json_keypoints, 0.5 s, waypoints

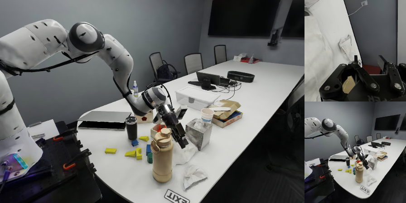R 597 -320 128, -16 -84 -51, -28 -46 85, 53. Camera 125 -645 640, 57 69 -44, 76 -65 -2
{"arm": {"points": [616.2, -218.2, 189.4, 606.7, -302.9, 97.4, 586.5, -336.2, 159.0]}}

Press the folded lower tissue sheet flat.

{"arm": {"points": [604.8, -220.2, 198.6, 596.5, -306.4, 107.8, 575.3, -338.6, 169.6]}}
